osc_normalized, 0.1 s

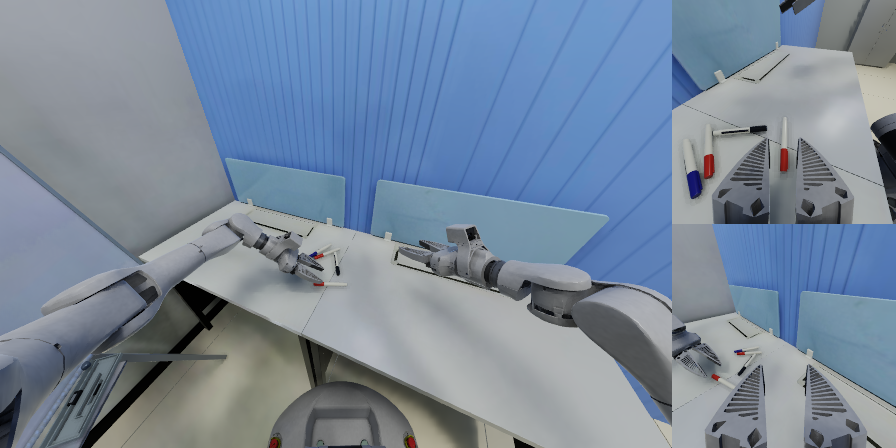R 520 -231 230, 82 34 -46, 38 -92 0, 74. L 543 83 69, -1 -74 -67, -100 1 0, 50. Base. Camera 54 23 664, 81 -1 -59, -1 -100 0

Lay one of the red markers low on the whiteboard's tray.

[0.000, 0.000, 0.000, 0.000, 0.000, 0.000, -0.27, -0.004, -0.035, -0.024, -0.008, 0.006, -0.002, 0.25, 0.000, 0.000, 0.000]
